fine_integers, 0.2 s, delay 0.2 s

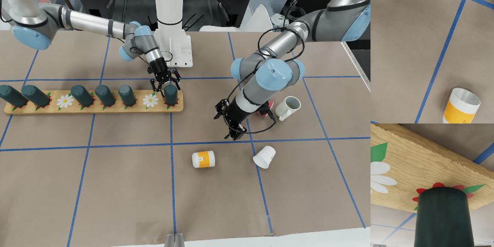R 364 -1 84, 71 40 -58, -49 87 0, 88. L 599 190 184, 8 -24 -97, 94 33 0, 88. Camera 856 3 810, -41 7 -91, 6 100 5
36380,-113,8382,-5618,21324,2850,8760,59948,19038,18445,16869,23844,-2236,8759

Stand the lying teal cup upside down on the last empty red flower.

35724,-446,8935,-5631,21328,2839,8760,59948,19022,18458,16882,23844,-2215,8731
